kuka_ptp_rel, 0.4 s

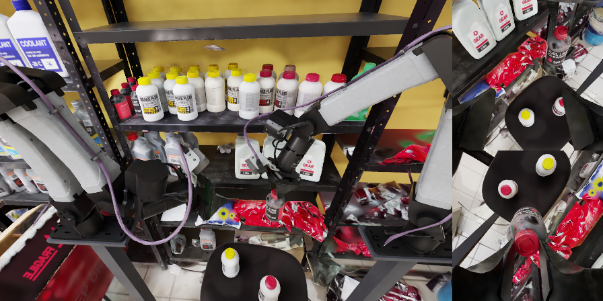R joints 56 100 56 -29 -26 -57, 143 -97 -101, -23 45 -86, 89 46 0, 28. L joints -95 85 14 54 -45 -10, 86 79 -38, 64 -74 -21, -76 -65 -5, 81. Camera -293 4 375, 80 8 -59, 7 -100 -4

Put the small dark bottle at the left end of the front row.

R: PTP_REL {A1 1.61, A2 0.72, A3 9.62, A4 -9.84, A5 -0.52, A6 -2.13}
R: GRIP(0.0)
L: PTP_REL {A1 -0.79, A2 11.24, A3 3.40, A4 9.21, A5 0.09, A6 1.52}
L: GRIP(80.5)
